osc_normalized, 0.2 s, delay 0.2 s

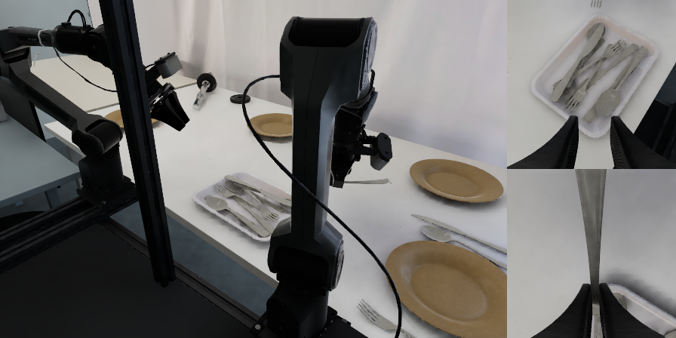R 302 -172 102, 20 18 -96, -84 -48 -26, 6. L 114 128 219, 39 -56 -74, -82 -57 0, 25. Camera -320 -487 510, 65 58 -49, 67 -74 0

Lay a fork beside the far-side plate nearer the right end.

[0.112, -0.131, 0.005, -0.046, -0.052, 0.090, 1.00, 0.000, 0.000, 0.000, 0.000, 0.000, 0.000, 0.51]
